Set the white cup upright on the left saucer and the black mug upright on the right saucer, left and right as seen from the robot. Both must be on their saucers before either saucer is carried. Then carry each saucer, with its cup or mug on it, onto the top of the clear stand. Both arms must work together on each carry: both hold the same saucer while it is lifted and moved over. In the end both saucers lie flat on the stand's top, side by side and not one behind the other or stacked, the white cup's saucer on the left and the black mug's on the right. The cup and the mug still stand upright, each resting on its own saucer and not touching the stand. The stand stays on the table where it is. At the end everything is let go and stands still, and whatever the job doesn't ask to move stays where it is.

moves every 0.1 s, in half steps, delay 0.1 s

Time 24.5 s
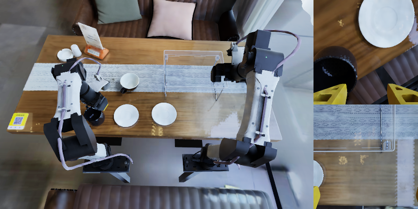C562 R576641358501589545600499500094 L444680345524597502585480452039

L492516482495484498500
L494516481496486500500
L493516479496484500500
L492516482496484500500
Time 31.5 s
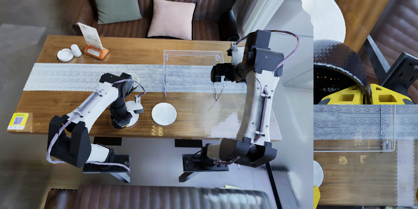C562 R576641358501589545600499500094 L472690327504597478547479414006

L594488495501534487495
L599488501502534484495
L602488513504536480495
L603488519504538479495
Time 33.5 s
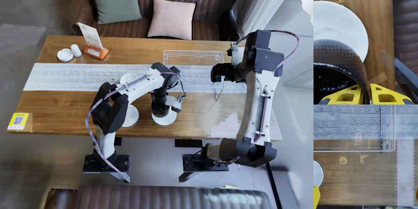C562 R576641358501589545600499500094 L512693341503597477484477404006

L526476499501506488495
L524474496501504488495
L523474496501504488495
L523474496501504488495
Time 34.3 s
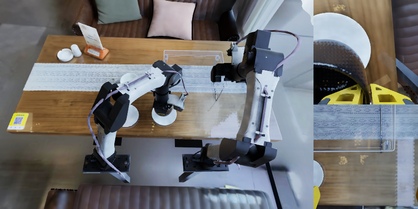C562 R576641358501589545600499500094 L515691342506597477481478404006

L504494498
L500494500
L500494500
L500496500
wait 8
L504510500
L509522500
L505532498
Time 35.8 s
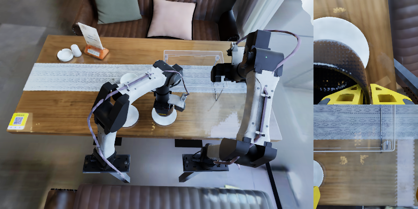C562 R576641358501589545600499500094 L516690341507597477480479404006

L500540496
L493544490494498505495
L493542490494498505495
L494538492494498505495
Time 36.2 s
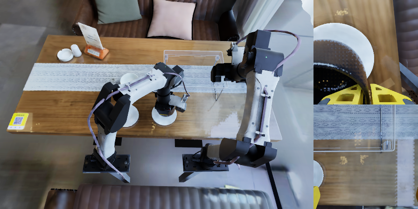C562 R576641358501589545600499500094 L518693342509597479479481404006

L493538490494498505495
L493542490494498505495
L491544491494498507495
L491538489493498508495
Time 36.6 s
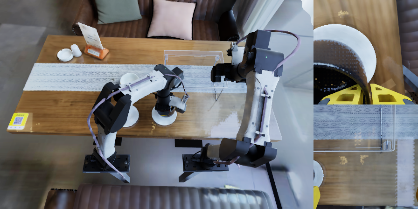C562 R576641358501589545600499500094 L518695342510597479478482404006

L491532491493496508495
L491530491493496508495
L491530491493496508495
L491530491493496508495
L491530491493496508495
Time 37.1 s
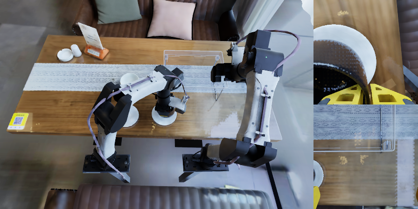C562 R576641358501589545600499500094 L518696342510597479478481404006

L492528493494496505495
L496522495495498504495
L497516497
L497508499
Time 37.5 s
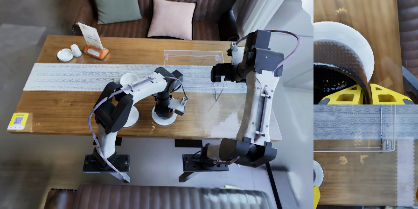C562 R576641358501589545600499500094 L517699341508597477480479404006

hold
hold
hold
hold
L500500500500500500533
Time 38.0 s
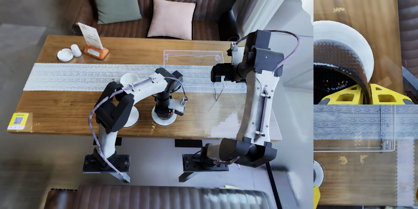C562 R576641358501589545600499500094 L517700341507597477480478404006

L501500502500500500533
L500500500500500500520
hold
hold
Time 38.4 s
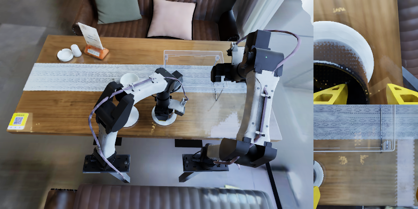C562 R576641358501589545600499500094 L517700341507597476480478404037

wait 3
L501490502
L501482502
L502456504
L502432505
L499426518505496498500
L493430527510492498500
L473450543513484501500
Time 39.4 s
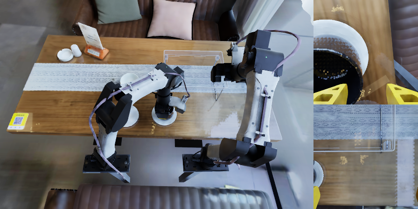C562 R576641358501589545600499500094 L517692340506597475480477405037

L455464560517478503500
L441472573520472506500
L438470576523470507500
L438470576523470507500
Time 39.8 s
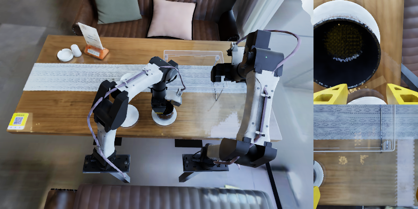C562 R576641358501589545600499500094 L511691348506597479492479403037

L438470576526470508500
L439470578526470508500
L438468581527470507500
L438468581526470510500
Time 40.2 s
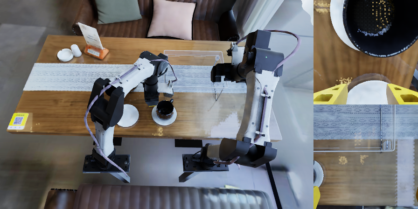C562 R576641358501589545600499500094 L502691358504599486507485401037

L435470580526470510500
L435474580525470511500
L435478580523470512500
L434482578521470512500
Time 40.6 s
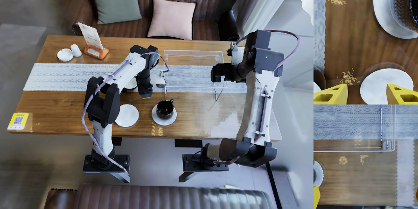C562 R576641358501589545600499500094 L493688369502600496523496403037

L441490573519472513500
L451498557515476513500
L457496550512480512500
L461494544511482510500
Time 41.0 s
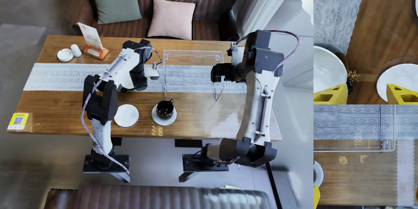C562 R576641358501589545600499500094 L486687378499600503535504406037

L463492543510484508500
L465494540510486508500
L470494536510488507500
L474494529508488507500
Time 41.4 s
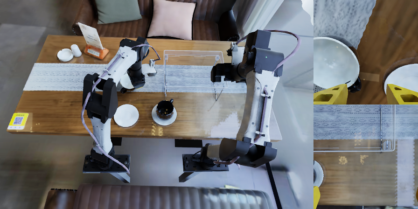C562 R576641358501589545600499500094 L482687382497600506540507409037

L476492529508490507500
L476494530508490507500
L474494529508488507500
L475494527508490507500
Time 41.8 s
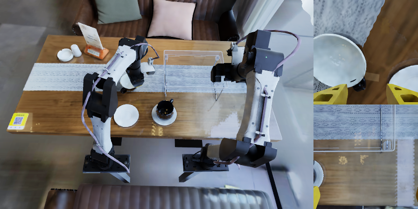C562 R576641358501589545600499500094 L481687384496600507543509410037

L478494523507492506500
L483494521507494506500
L484494518507494506500
L484494518505494506500
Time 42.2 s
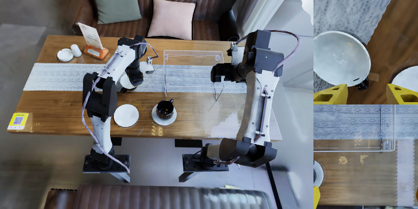C562 R576641358501589545600499500094 L480687385495600508544510411037

L485494516504494505500
L486496513504496505500
L490498507
L495498504
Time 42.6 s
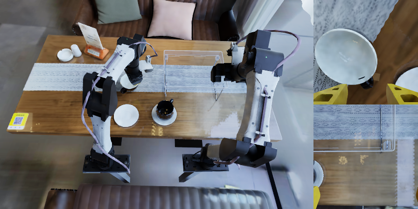C562 R576641358501589545600499500094 L478687387493599510546512412037

hold
hold
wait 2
L499512498
L498524496
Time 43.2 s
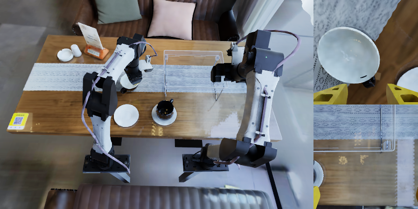C562 R576641358501589545600499500094 L478687388492599511546514412037

L494550487
L488570474492500501500
L488558473490500502500
L489544476494500501500
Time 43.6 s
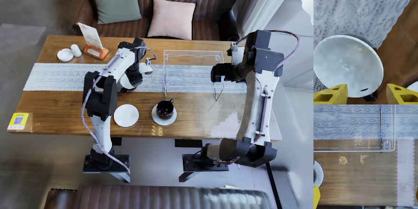C562 R576641358501589545600499500094 L477694389493599513547515413037

L494540483
L495540478494502501500
L495534478494502501500
L495532480494502501500
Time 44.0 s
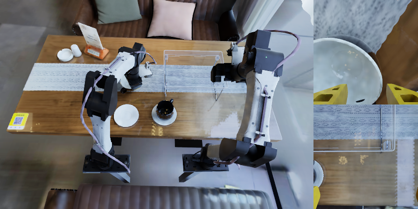C562 R576641358501589545600499500094 L477700388493599513547515413037

L495530480494502501500
L495530480494502501500
L495530480494502501500
L495532480492502501500
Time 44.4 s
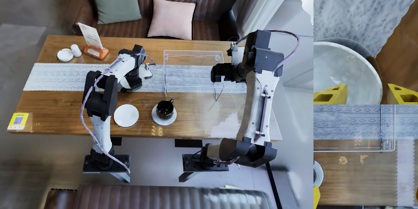C562 R576641358501589545600499500094 L477702389493599514547515413037

L495530480492502501500
L495526480492502501500
L495524478492502501500
L495520478492502501500
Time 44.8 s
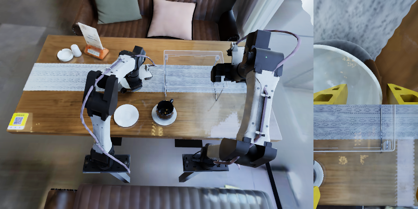C562 R576641358501589545600499500094 L477704389493599513547515413037

L495520480492502501500
L495518480492502501500
L495518480492502501500
L497514484494502501500
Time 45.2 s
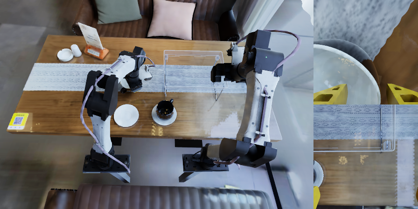C562 R576641358501589545600499500094 L477705388492599512547514413037

L500508489
L499504494
hold
hold
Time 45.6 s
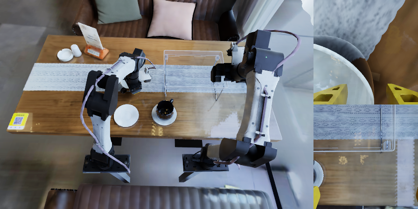C562 R576641358501589545600499500094 L476706386492599510547513413037

hold
L500498500502502499463
L501498502502500499463
L501496502502500499488
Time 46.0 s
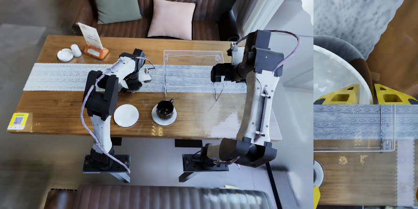C562 R576641358501589545600499500094 L476707386492599510546513412010

L501496502502500499494
L501496502502500499494
L501496502502500499494
L501496502
L501496502
L501496502
L501496502
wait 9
L500486500
L500474500
L500452489
L503430481
L505424467507500497494
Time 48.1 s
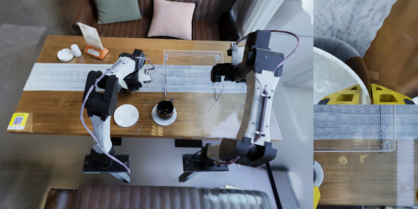C562 R576641358501589545600499500094 L475706383491599507546511412007

L509426456514502496494
L505446434509500496494
L507468418
L510484414
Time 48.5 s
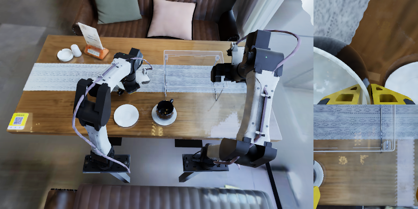C562 R576641358501589545600499500094 L474696375493599512546514412007

L508488415
L508488415
L505488419
L504492421
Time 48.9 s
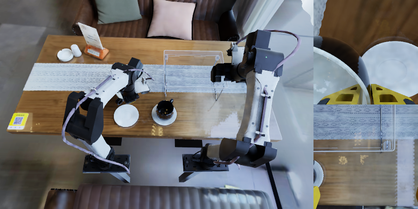C562 R576641358501589545600499500094 L474695360493599511545513411007

L503494429
L503496444499494503494
L503496453497494503494
L501498458497494503494
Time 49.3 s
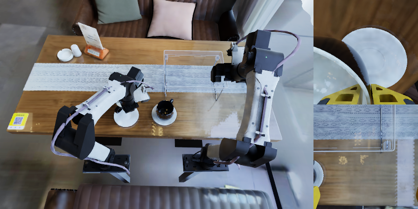C562 R576641358501589545600499500094 L475694350495599512545513412007

L498498461
L498496466
L498496472
L499498478
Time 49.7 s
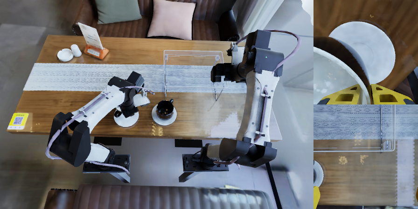C562 R576641358501589545600499500094 L475694344495599512546513412007

L497498479498498505494
L496498477498498505494
L498498477498498505494
L498498481500496504494
